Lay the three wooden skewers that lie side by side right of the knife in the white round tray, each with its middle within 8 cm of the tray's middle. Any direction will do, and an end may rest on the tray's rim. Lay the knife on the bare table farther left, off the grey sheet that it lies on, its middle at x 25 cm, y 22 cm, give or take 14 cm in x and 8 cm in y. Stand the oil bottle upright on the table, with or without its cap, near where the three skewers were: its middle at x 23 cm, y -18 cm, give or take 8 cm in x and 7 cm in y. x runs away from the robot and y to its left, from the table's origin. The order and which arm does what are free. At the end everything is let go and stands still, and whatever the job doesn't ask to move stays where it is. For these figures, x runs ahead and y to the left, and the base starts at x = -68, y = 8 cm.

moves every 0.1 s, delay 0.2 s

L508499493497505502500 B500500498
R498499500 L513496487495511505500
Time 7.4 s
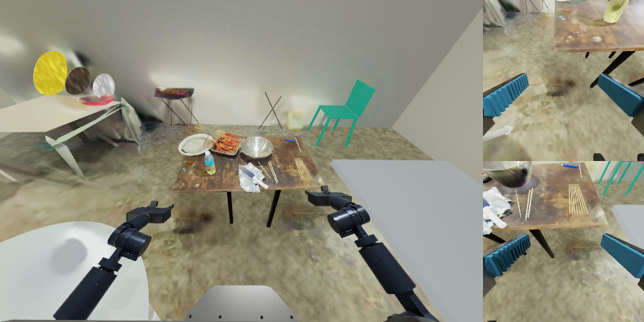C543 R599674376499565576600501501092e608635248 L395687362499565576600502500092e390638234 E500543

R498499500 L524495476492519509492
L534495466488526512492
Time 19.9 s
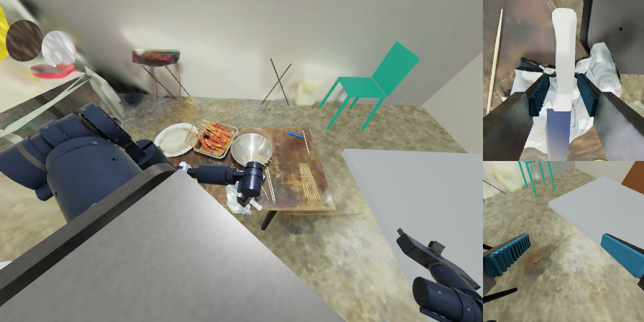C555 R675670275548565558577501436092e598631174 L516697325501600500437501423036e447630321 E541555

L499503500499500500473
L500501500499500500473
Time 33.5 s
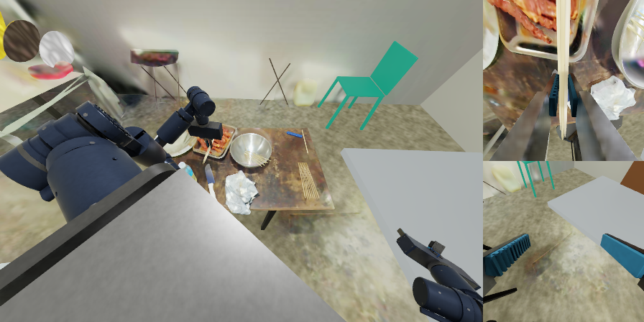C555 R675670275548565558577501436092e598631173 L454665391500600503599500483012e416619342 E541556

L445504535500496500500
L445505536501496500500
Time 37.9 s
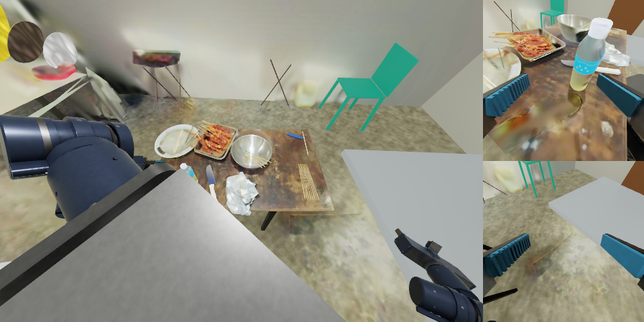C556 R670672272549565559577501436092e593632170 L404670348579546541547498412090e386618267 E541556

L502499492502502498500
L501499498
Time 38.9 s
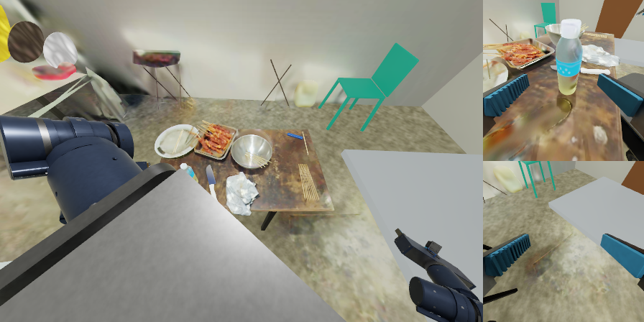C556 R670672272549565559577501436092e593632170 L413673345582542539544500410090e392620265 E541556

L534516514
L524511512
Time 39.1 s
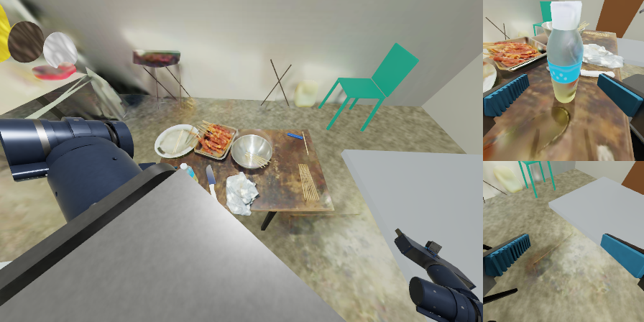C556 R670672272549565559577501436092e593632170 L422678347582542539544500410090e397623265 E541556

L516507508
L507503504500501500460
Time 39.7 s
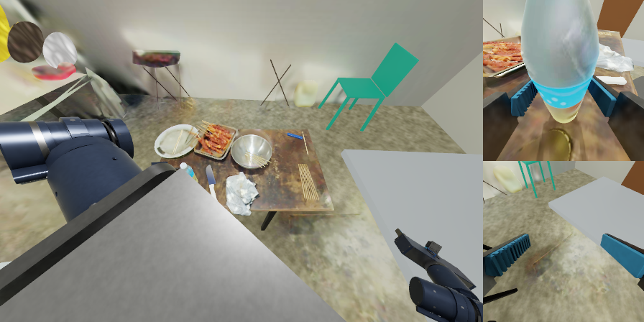C556 R670673272549565559577501436092e593632170 L429681351582542539543500410057e401625267 E541556

L500500500500500500488
hold
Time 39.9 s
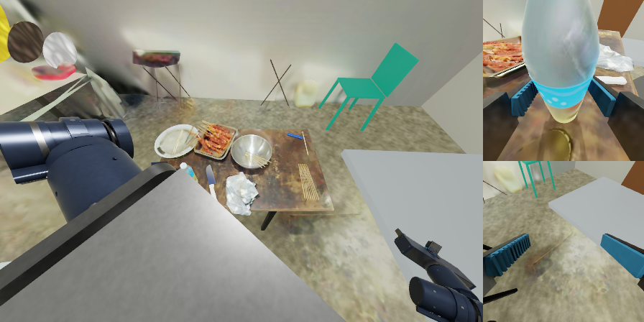C556 R670673272549565559577501436092e593632170 L429681351582542539543500410057e402625267 E541556

L500492500
L500484500
L500484500
L500488499
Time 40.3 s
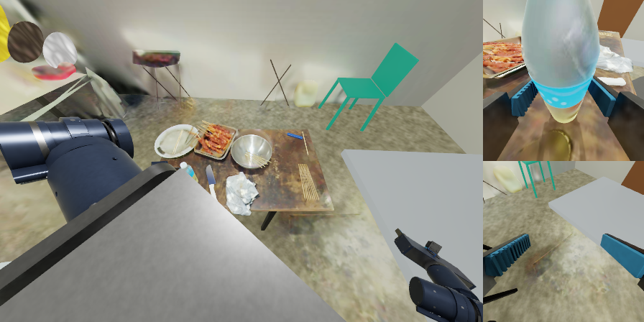C556 R670673272549565559577501436092e593632170 L429678351582542539543500410057e402625267 E541556

L500494499
L500498500
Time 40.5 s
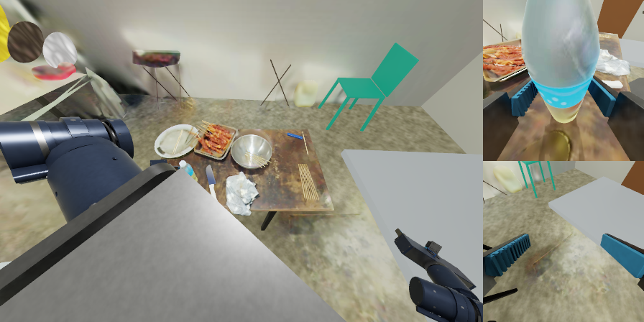C556 R670673272549565559577501436092e593632170 L429676351582542539543500410057e401625266 E541556

hold
hold
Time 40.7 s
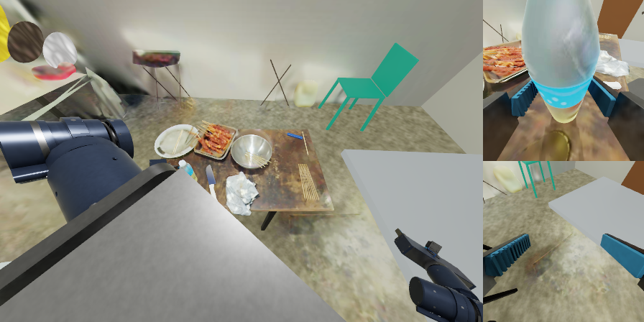C556 R670673272549565559577501436092e593632170 L429676351582542539543500410057e401624266 E541556

L503489500
L505479500
L521474498
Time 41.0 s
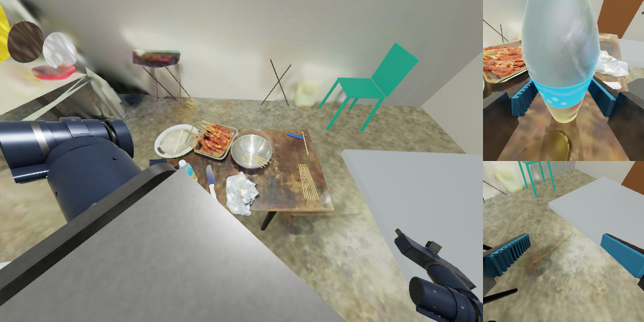C556 R670673272549565559577501436092e593632170 L430674351582542539543500410057e402624265 E541556

L537471496500502500490
L552481495500503500490
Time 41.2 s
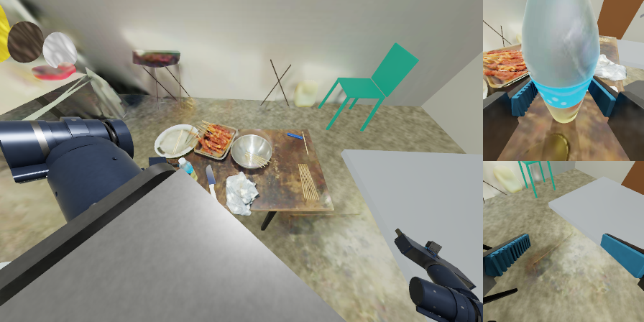C556 R670673272549565559577501436092e593632170 L433668351582542539543500410057e404624263 E541556

L562491495501504500490
L566496495501504499490
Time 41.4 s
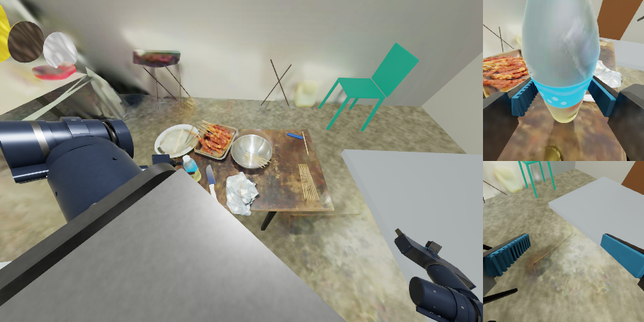C556 R670673272549565559577501436092e593632170 L444664349583543537541500409057e410624260 E541556

L566499494500504500490
L566498495500504500490
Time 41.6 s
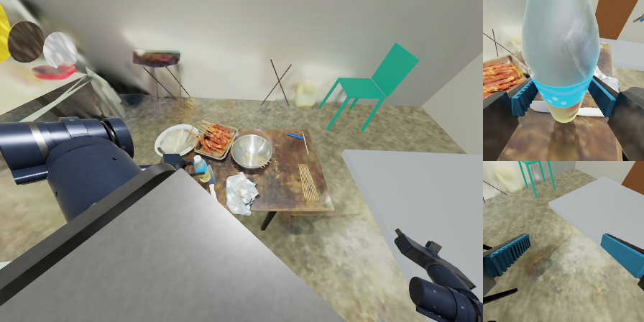C556 R670673272549565559577501436092e593632170 L458663348584542534538500407057e419625259 E541556

L566498495500504499490
L566498495500504499490e537493495
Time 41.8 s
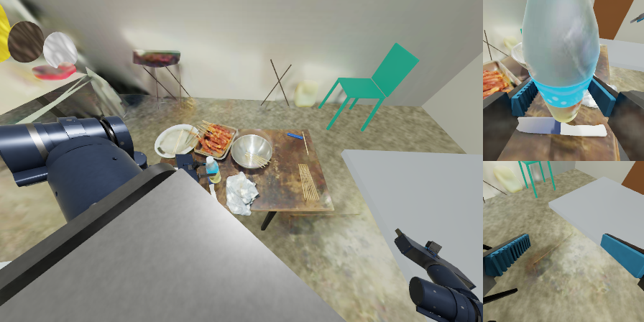C556 R670673272549565559577501436092e593632170 L468663347585543532535500406057e427625258 E541556

L566498495500503500490e533491494
L565499494
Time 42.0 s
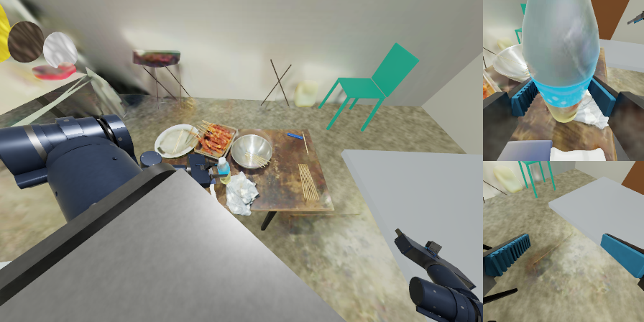C556 R670673272549565559577501436092e593632170 L486663346586542528532499405057e437623257 E541556

L566498495501499499490
L565498495500498499490e483500486
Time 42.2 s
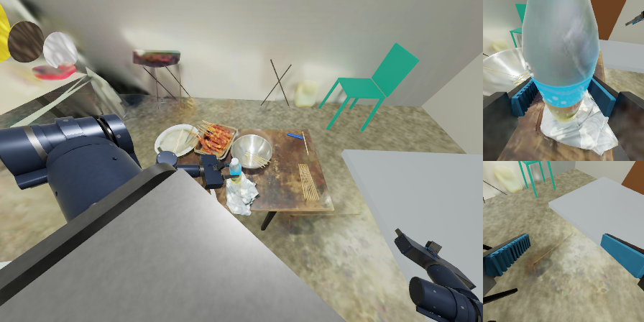C556 R670673272549565559577501436092e593632170 L500663344586542527530500405057e442622255 E541556

L564500492500498500490e485503493
L564500493501498501490
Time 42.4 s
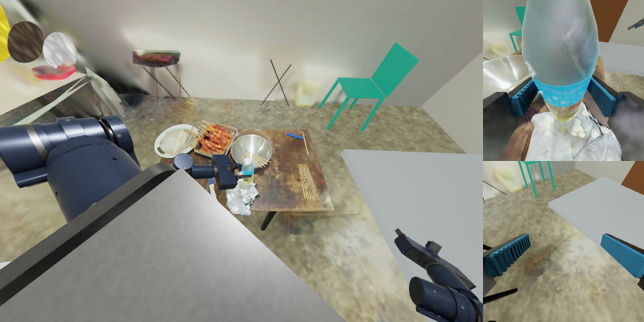C556 R670673272549565559577501436092e593632170 L515662344586541529533499405057e442621253 E541556

L564499494
L565501495501499500490e509507513
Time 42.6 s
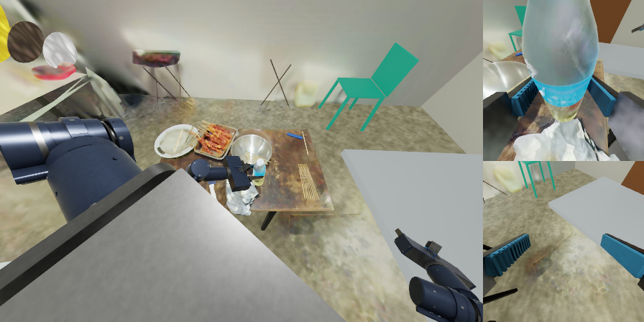C556 R670673272549565559577501436092e593632170 L528662342585542531534499406057e441622253 E541556

L565503496501498500490e511508518
L551516496
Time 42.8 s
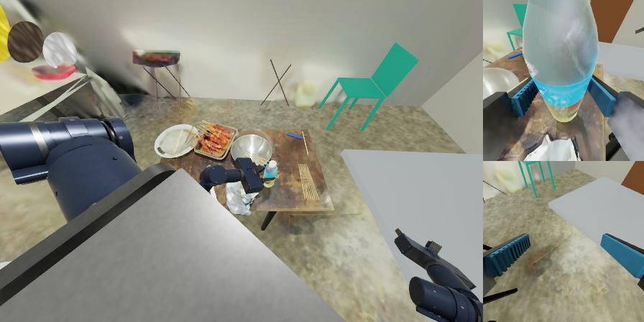C556 R670673272549565559577501436092e593632170 L542663341585542532536498407057e444623255 E541556

L538527498502499500490
L521532500
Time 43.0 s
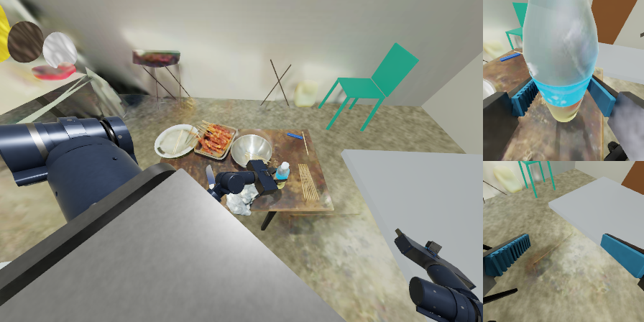C556 R670673272549565559577501436092e593632170 L554666339585542532536499407057e447624259 E541556

L510530501e487514524
L502522502e483515522
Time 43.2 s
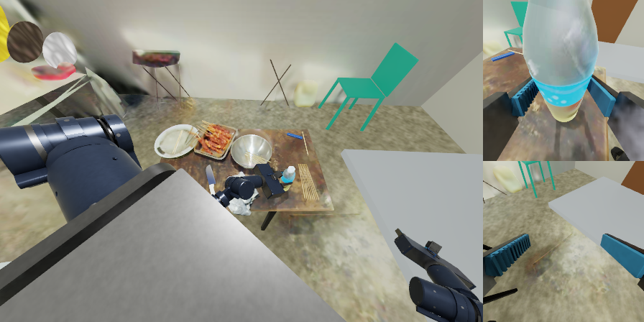C556 R670673272549565559577501436092e592632170 L559674338584542533537499407057e448625262 E541556

L501514501
L501506501501501500534
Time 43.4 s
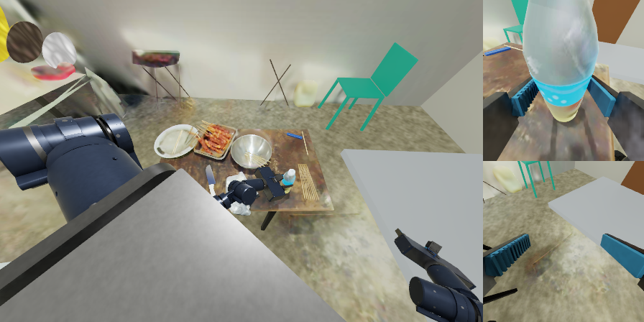C556 R670673272549565559577501436092e593632170 L559680339584543533537499407057e446627266 E541556

L500501501501500500534
L500500500500500500519
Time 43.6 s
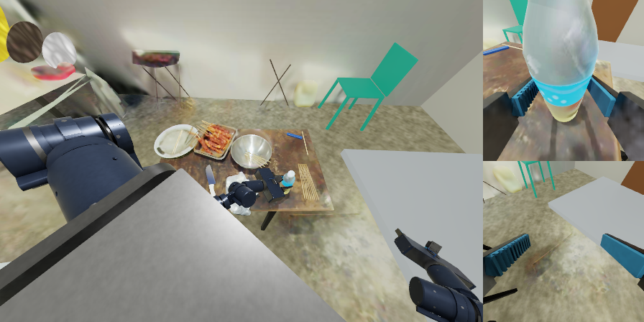C556 R670673272549565559577501436092e593632170 L559681339584542533537500407071e444628268 E541556

hold
hold
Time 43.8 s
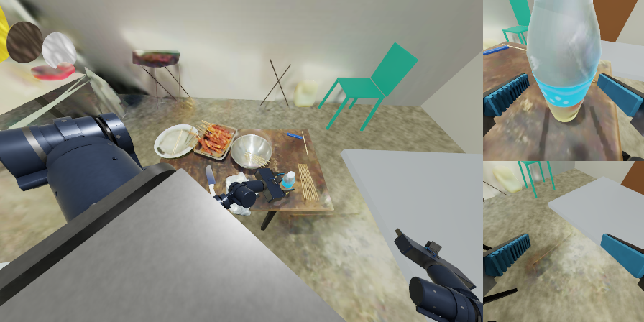C556 R670673272549565559577501436092e593632170 L560681339584542534537500407090e444629268 E541556

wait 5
L493495498
L487490495
L476485490
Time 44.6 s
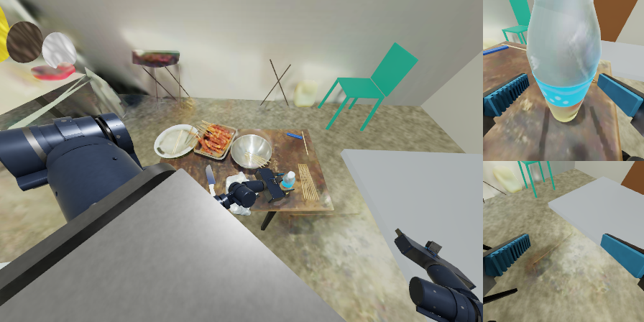C556 R670673272549565559577501436092e593632170 L559680339584542534537500407090e443629267 E541556

L468479487
L466479485e463499483
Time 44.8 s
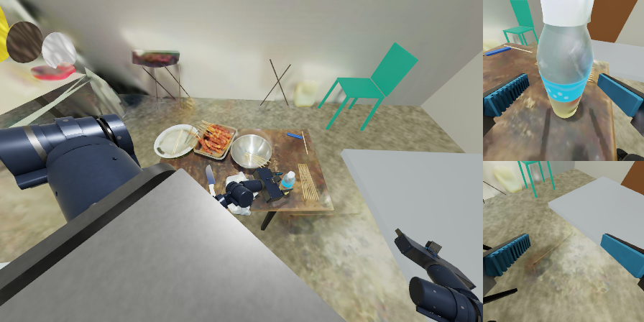C556 R670673272549565559577501436092e593632170 L556677338585542533537500407090e441628265 E541556

L467480485e461499487
L472484487
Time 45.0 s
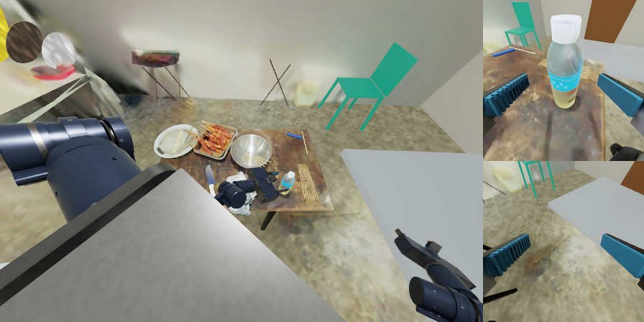C556 R670673272549565559577501436092e593632170 L547671335585542534537499407090e433628260 E541556

L478487489
L485490493
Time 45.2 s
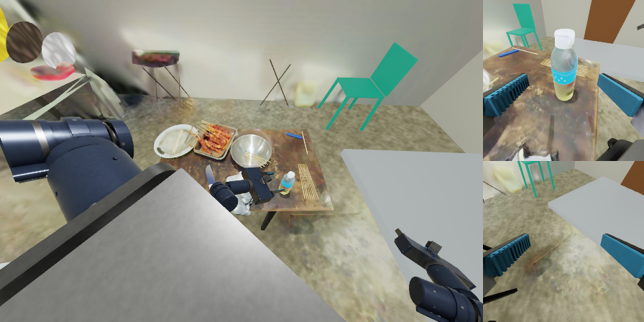C556 R670673272549565559577501436092e593632170 L541667332584542534537500407090e426627257 E541556

L489494495e484499499
L495497498e489501502
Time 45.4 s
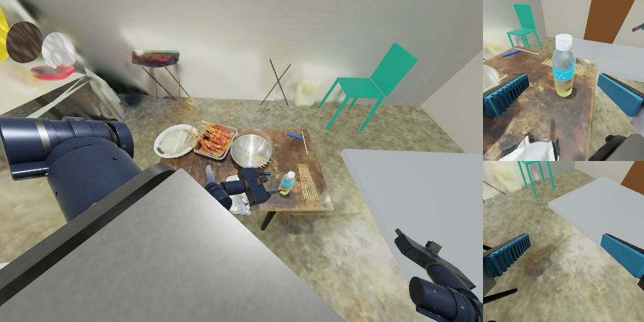C556 R670673272549565559577501436092e593632170 L538665331584542533537500407090e423626256 E541556

hold
hold
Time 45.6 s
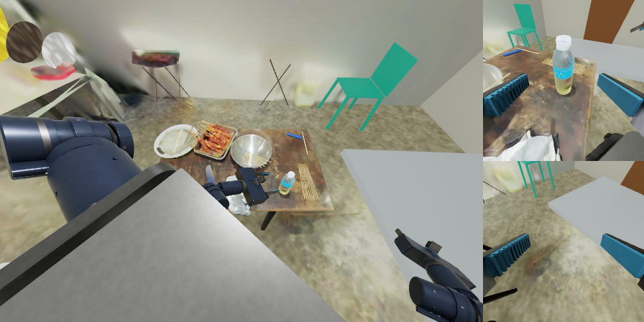C556 R670673272549565559577501436092e593632170 L536665330584542533537499407090e421626256 E541556

hold
hold
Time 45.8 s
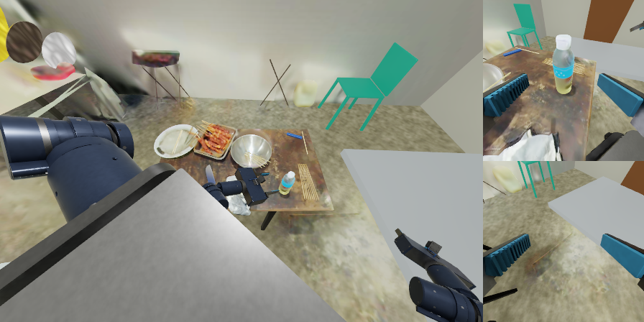C556 R670673272549565559577501436092e593632170 L536665330584542533537500407090e421627256 E541556

hold
hold
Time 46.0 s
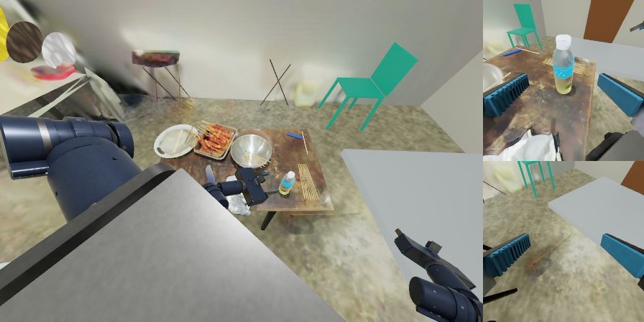C556 R670673272549565559577501436092e593632170 L536665330584542533537500407090e421627256 E541556

hold
hold
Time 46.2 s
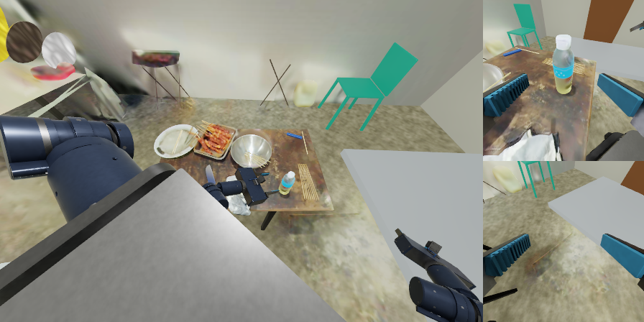C556 R670673272549565559577501436092e593632170 L536665330584542533537500407090e421627256 E541556

hold
hold
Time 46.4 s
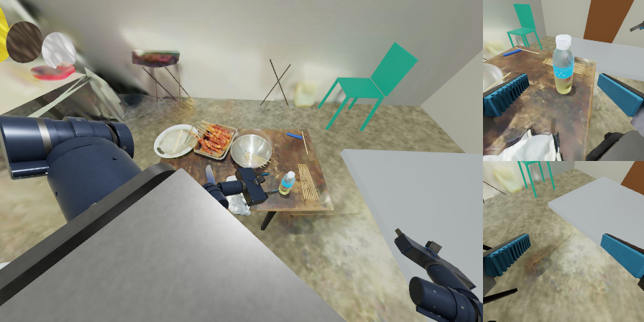C556 R670673272549565559577501436092e593632170 L536665330584542533537500407090e421627256 E541556

hold
hold
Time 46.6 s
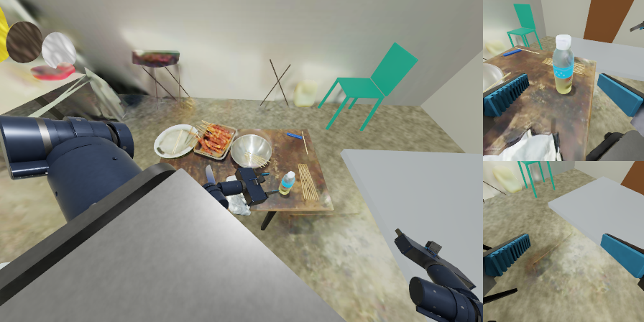C556 R670673272549565559577501436092e593632170 L536665330584542533537500407090e421627256 E541556

hold
hold
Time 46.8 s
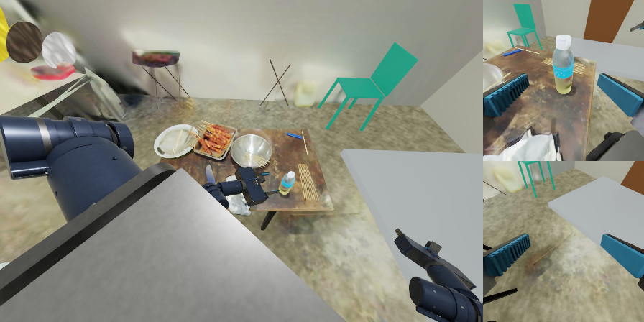C556 R670673272549565559577501436092e593632170 L536665330584542533537500407090e421627256 E541556

done
